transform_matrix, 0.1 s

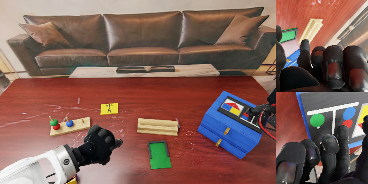R 540 -430 160, 33 69 -64, -29 72 63, 24, tips -52 -139 167, -25 -167 160, -30 -151 102, -14 -149 95, -3 -130 70. L 408 86 127, 22 -25 -94, 77 -55 33, 40, tips -33 131 203, -15 171 193, -1 133 118, 2 131 100, 14 126 83. Camera 165 -9 616, 73 1 -68, 1 -100 0
right matrix: -0.899 -0.287 0.331 0.540 0.027 0.719 0.694 -0.430 -0.437 0.633 -0.639 0.160; gripper: 0.024; thumb: -0.052 -0.139 0.167; index: -0.025 -0.167 0.160; middle: -0.030 -0.151 0.102; ring: -0.014 -0.149 0.095; little: -0.003 -0.130 0.070
left matrix: 0.597 0.770 0.224 0.408 0.799 -0.546 -0.252 0.086 -0.072 0.330 -0.941 0.127; gripper: 0.040; thumb: -0.033 0.131 0.203; index: -0.015 0.171 0.193; middle: -0.001 0.133 0.118; ring: 0.002 0.131 0.100; little: 0.014 0.126 0.083

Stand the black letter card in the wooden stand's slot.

right matrix: -0.904 -0.277 0.324 0.525 0.027 0.721 0.692 -0.442 -0.426 0.635 -0.645 0.155; gripper: 0.028; thumb: -0.051 -0.140 0.167; index: -0.025 -0.166 0.160
left matrix: 0.597 0.771 0.224 0.408 0.799 -0.545 -0.253 0.086 -0.073 0.330 -0.941 0.127; thumb: -0.033 0.130 0.203; index: -0.015 0.172 0.193; little: 0.014 0.126 0.084
